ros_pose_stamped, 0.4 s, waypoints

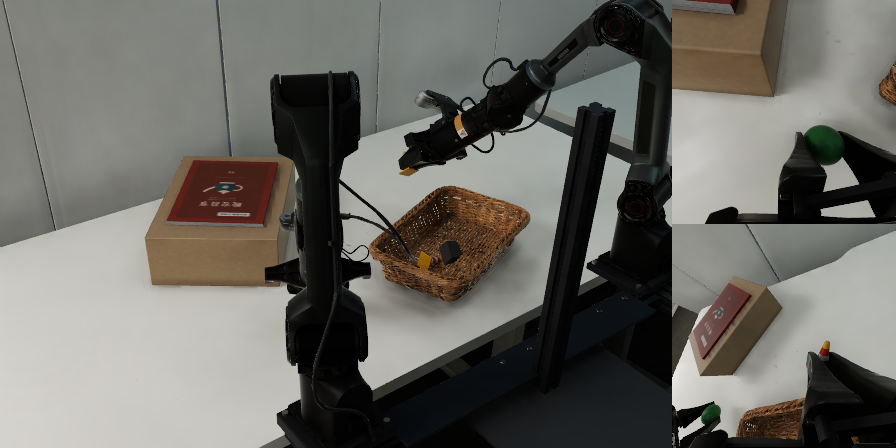R 393 -145 135, 65 37 -66, 5 -89 -45, 15. L 254 157 50, 46 -27 -85, -51 -86 0, 44. Camera -592 705 805, 70 -48 -53, -57 -82 0
right_pose: {position: {x: 0.3928, y: -0.1455, z: 0.1347}, orientation: {x: -0.910, y: 0.060, z: -0.343, w: 0.226}}
right_gripper: {position: 0.0147}
left_pose: {position: {x: 0.2542, y: 0.1571, z: 0.0503}, orientation: {x: 0.926, y: -0.255, z: 0.268, w: 0.074}}
left_gripper: {position: 0.0440}

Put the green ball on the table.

right_pose: {position: {x: 0.4729, y: -0.1207, z: 0.1094}, orientation: {x: -0.811, y: -0.261, z: -0.436, w: 0.290}}
right_gripper: {position: 0.0000}
left_pose: {position: {x: 0.2507, y: 0.1538, z: 0.0206}, orientation: {x: 0.923, y: -0.262, z: 0.269, w: 0.077}}
left_gripper: {position: 0.0296}
